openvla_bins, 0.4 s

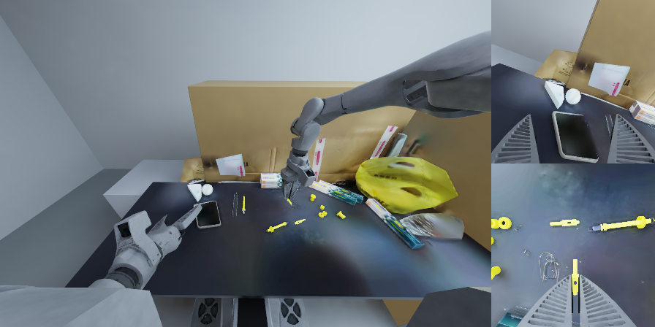R 203 161 679, -2 84 54, -96 14 -26, 9. L -224 175 505, 3 -19 98, 94 -34 -10, 119. Base. Camera 578, 1 -83 -55

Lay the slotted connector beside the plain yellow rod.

44 125 132 129 164 150 8 128 128 128 128 128 128 253 128 128 128
